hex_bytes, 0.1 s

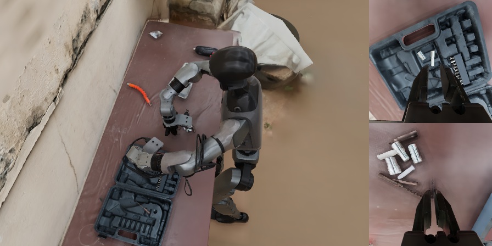R -35 1105 699, 18 98 -2, -13 0 -99, 4. L -122 1049 518, 22 94 27, 78 0 -63, 18. Camera 1119, 1 83 56, 100 -1 0

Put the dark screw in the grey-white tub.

80B7F17A880D8017FEFFF800800800800800800CAC
